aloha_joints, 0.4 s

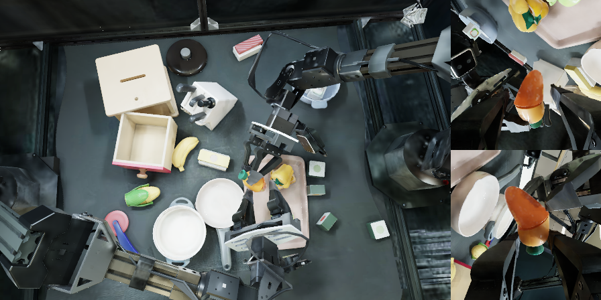R joints -31 16 33 78 76 109, -12 -71 135, -82 47 -32, -45 -19 87, 29. L joints -23 56 -43 59 94 27, -38 -94 117, 86 -18 -47, -19 75 -63, 49. Camera -97 -12 714, 24 -3 -97, -9 -100 1
[-0.405, 0.981, -0.757, 1.028, 1.641, 0.479, 0.81, -0.540, 0.284, 0.571, 1.358, 1.328, 1.906, 0.48]

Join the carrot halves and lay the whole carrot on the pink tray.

[-0.451, 0.984, -0.879, 1.021, 1.754, 0.537, 0.82, -0.540, 0.284, 0.571, 1.359, 1.326, 1.905, 0.00]
